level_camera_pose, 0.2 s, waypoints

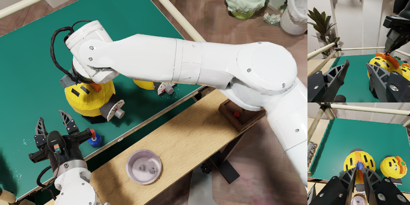R -187 712 431, -30 88 35, 76 0 65, 18. L -257 728 304, -43 21 88, 90 1 44, 44. Camera 964, 0 90 43, 100 0 0
R453678358470588535576500565018 L436682326457521588590501544044

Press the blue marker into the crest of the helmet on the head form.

R454680358470589535576500565000 L436682326457521588590501544045
